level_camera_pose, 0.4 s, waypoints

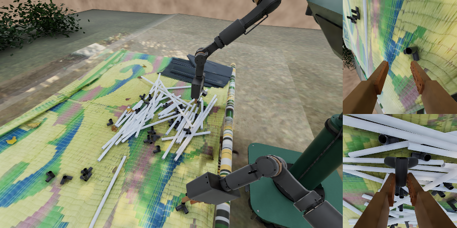R 145 574 805, 0 100 0, -32 0 -95, 14. L 61 585 246, -63 77 3, 77 63 11, 30. Camera 668, 0 64 77, 100 0 0
R536644451500600500468500405014 L515646312437577503577563511030

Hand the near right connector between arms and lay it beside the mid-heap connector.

R536636441507599487505487401007 L516647312436577503577563510030
